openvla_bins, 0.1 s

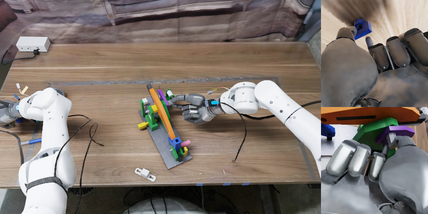R 47 -18 944, -98 -11 16, -6 -60 -80, 16, tips -39 -149 234, -39 -176 234, -14 -141 137, 7 -140 130, 21 -146 122. L -571 37 1003, -10 43 90, -97 17 -19, 27, tips -59 152 219, -59 188 219, -25 149 131, -6 151 126, 10 156 118. Camera 877, 0 -57 -82

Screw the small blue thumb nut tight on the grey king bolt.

128 128 128 128 128 128 0 128 128 128 128 128 128 128 128 128 128 128 128 128 128 128 128 129 130 128 128 128 69 128 128 128 128 128 128 128 128 128 128 128 128 128 128 128
